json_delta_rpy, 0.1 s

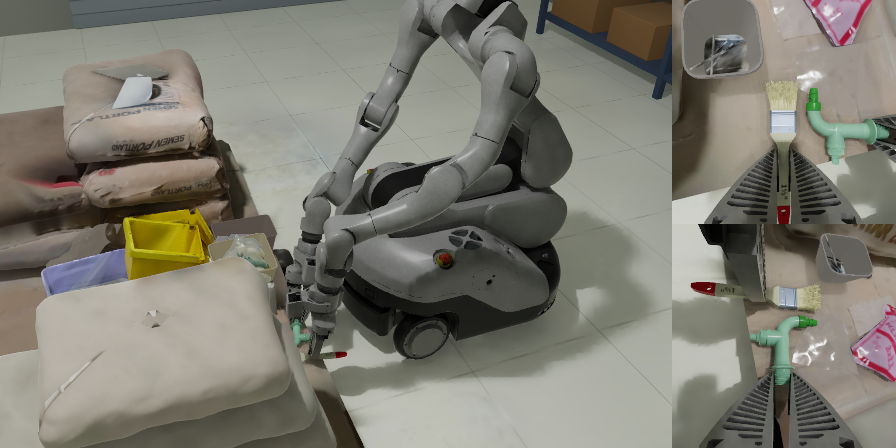R 513 76 -9, 30 28 -91, 94 -22 24, 18. L 508 212 -12, 15 -7 -99, -22 -97 4, 14. Camera 910 1481 1320, -29 -77 -56, -94 35 0

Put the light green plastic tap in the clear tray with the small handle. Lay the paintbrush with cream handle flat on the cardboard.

{"right": {"grip": 0.00}, "left": {"position": {"x": 1.7, "y": 0.9, "z": 0.4}, "rotation": {"roll": 0.0, "pitch": 0.0, "yaw": -1.2}, "grip": 0.00}}
